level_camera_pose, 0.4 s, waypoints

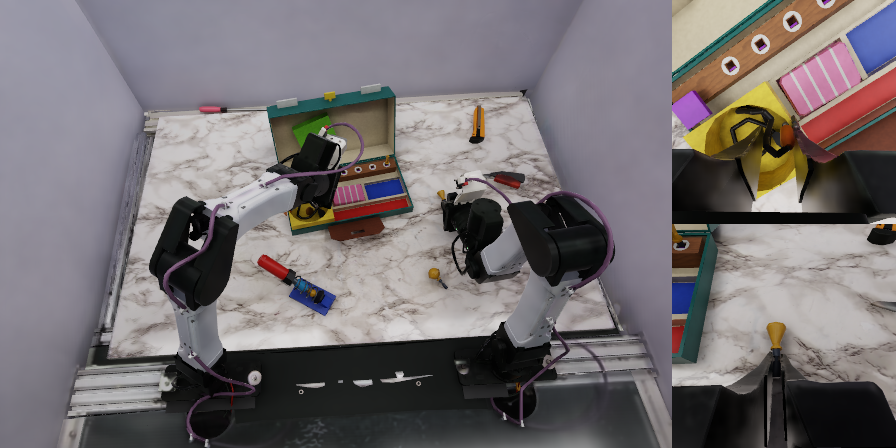R 266 865 529, -19 31 93, 98 -2 20, 7. L -44 823 532, 23 78 58, 93 0 -36, 29. Camera 890, -1 88 48, 100 2 0
R566716382481531593598498520007 L489706383523578558593500464029

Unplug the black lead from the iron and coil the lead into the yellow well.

R566717384480525595598499520000 L488712381520580556594501465000
